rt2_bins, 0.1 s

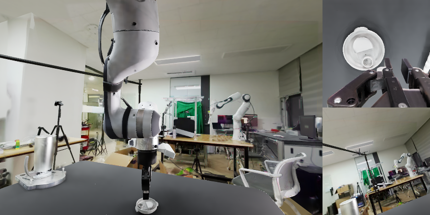R 539 -77 92, 0 -1 -100, -89 -46 0, 19. Camera 94 -334 383, 91 41 7, 41 -91 2

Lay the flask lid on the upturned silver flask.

0 128 129 128 128 128 129 197
